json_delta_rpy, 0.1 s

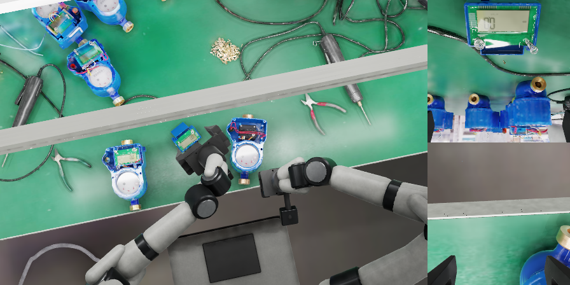R 299 -143 94, 1 3 -100, 4 100 3, 61. L 449 53 123, 59 32 -74, -48 88 0, 89. Camera 241 40 1458, 14 -3 -99, -19 -98 0

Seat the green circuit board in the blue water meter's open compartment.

{"right": {"grip": 0.69}, "left": {"position": {"x": 5.5, "y": 2.1, "z": -15.1}}}
